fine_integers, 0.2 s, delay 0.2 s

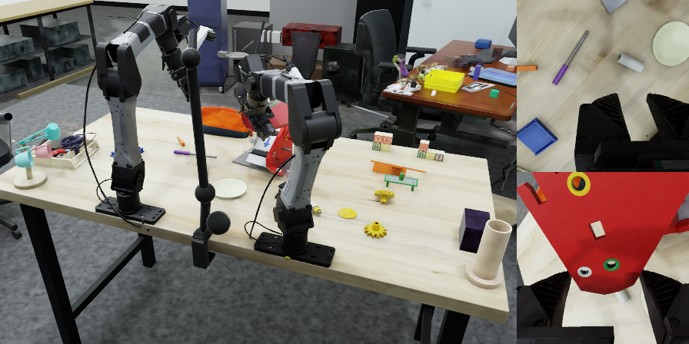R 303 -14 209, 66 34 -67, -32 -68 -66, 86. L 302 191 253, 16 -28 -95, -74 -67 8, 37. Camera -879 -484 740, 81 31 -49, 36 -93 0
30307,-1433,20911,-23269,7484,-7603,8572,30152,19078,25318,26768,-11608,3816,3737

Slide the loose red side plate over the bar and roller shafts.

25763,8479,18026,-19446,6787,-7751,4474,30169,19079,25327,26766,-11617,3818,3796
